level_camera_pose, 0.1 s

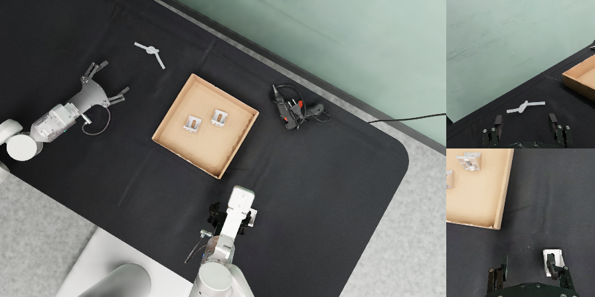R 21 815 -86, 18 87 47, 94 0 -35, 58. L -267 808 232, 74 13 66, 59 35 -73, 70. Camera 889, 0 100 7, 100 0 0
R505704228518587547594500465058 L433702308574513566559535427070

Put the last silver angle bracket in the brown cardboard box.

R507704224518587546593500464059
